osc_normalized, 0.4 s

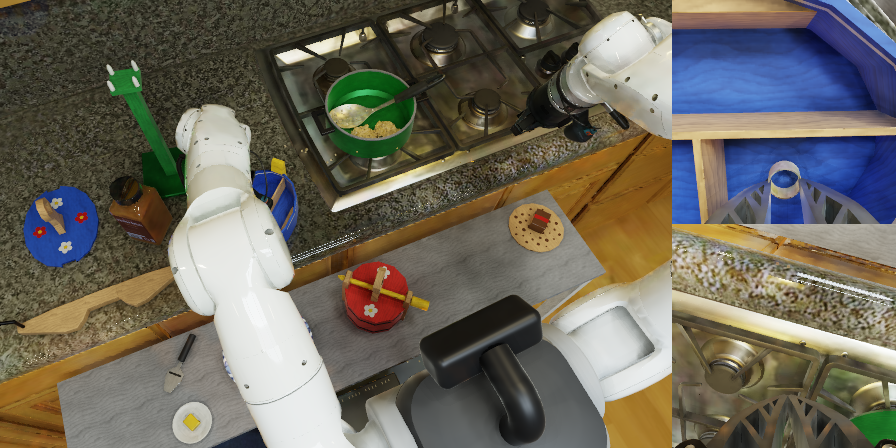R 404 -391 209, 37 -7 -93, -19 97 -15, 0. L 530 164 21, 1 0 -100, -68 74 0, 15. Camera 1 194 977, 42 -20 -89, -43 -90 0

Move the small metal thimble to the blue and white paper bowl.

[0.000, 0.000, 0.000, 0.000, 0.000, 0.000, 1.00, -0.011, -0.008, 0.131, 0.000, 0.000, 0.000, 0.77]
